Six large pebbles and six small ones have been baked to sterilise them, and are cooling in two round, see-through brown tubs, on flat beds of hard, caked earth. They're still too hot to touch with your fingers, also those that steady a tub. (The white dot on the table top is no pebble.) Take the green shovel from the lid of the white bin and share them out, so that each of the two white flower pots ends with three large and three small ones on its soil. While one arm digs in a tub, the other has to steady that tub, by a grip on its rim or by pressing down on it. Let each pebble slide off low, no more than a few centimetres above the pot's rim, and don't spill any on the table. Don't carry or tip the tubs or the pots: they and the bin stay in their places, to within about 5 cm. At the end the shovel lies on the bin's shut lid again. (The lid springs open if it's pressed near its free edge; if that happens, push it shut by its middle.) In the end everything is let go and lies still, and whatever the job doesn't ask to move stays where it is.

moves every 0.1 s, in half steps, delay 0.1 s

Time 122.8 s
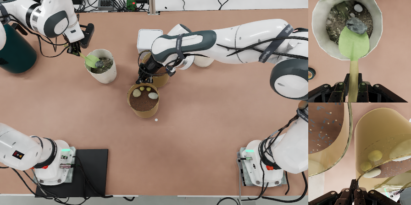C569 R472713360439574470534490406003e594603317 L395699395479598497483493402019e371583294

R502500508 L496436510508492518490
R502500508 L498416500508486508490
R502500508 L504400482510482504490
R502500508 L542416436512472500490
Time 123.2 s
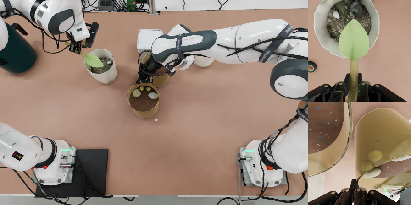C569 R472713360439574470534490406003e594603317 L397692394472596497486493401019e372583292

R502500508 L582438396512466494490
R502500508 L612466366514462492490
R502500508 L620488348514460492490
R502500508 L616502344514458492490
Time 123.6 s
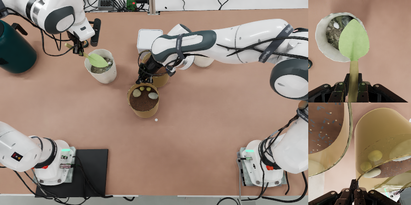C569 R472713360439574470534490406003e594603317 L409683381475597497501497400019e370581283

R502500508 L610508346514458492490
R502500508 L608510354516458490490
R502500508 L610512360518458490490
R502500508 L614518366518460490490
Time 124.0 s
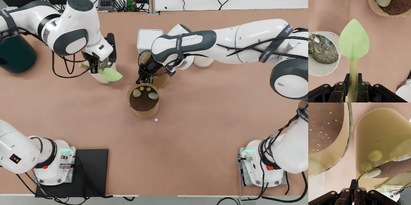C569 R472713360439574470534490406003e594603317 L429684358480598496521500402019e368580273

R502500508 L618524368518460490490
R502500508 L618532374520460490490
R502500508 L618536380520460490490
R502500508 L594532406516468492490
